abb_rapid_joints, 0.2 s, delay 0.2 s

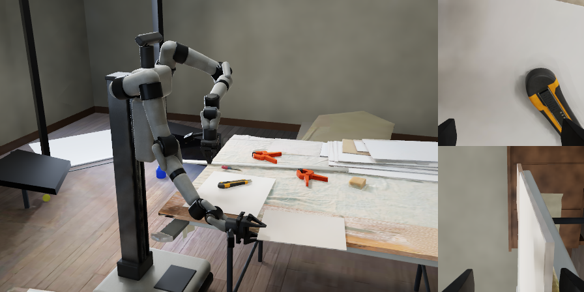R joints -14 4 32 -40 73 23 -39, 605 -339 24, 100 -2 1, 1 0 -100, 47. L joints -64 26 -83 -117 -30 9 -78, 300 -69 161, 0 0 -100, -25 97 0, 59. Camera 925 -1648 836, -33 88 -34, 94 35 0
T_ROB_R: MoveAbsJ [-14.3,3.7,31.5,-40.3,73.2,23.0,-39.1], vmax, fine, tool0;
T_ROB_R: g_MoveTo 47.3;
T_ROB_L: MoveAbsJ [-64.1,26.4,-82.9,-116.9,-30.2,8.8,-77.8], vmax, fine, tool0;
T_ROB_L: g_MoveTo 58.5;

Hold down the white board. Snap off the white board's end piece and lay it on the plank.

T_ROB_R: MoveAbsJ [-3.7,-2.9,40.7,-60.3,67.1,30.6,-32.9], vmax, fine, tool0;
T_ROB_R: g_MoveTo 48.3;
T_ROB_L: g_MoveTo 59.8;
